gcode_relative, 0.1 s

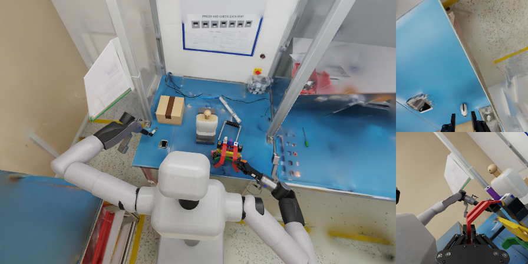R 239 -196 206, 38 89 26, 73 -12 -68, 7. L 453 295 53, 35 -19 -92, 50 87 1, 32. Camera -199 -34 1173, 52 3 -85, 7 -100 1

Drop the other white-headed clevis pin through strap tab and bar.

T1 G91 G1 X0.0 Y0.0 Z0.0 A0.0 B0.0 C0.0 S0.0
T2 G91 G1 X0.1 Y-0.5 Z0.3 A0.0 B0.0 C0.0 S32.4
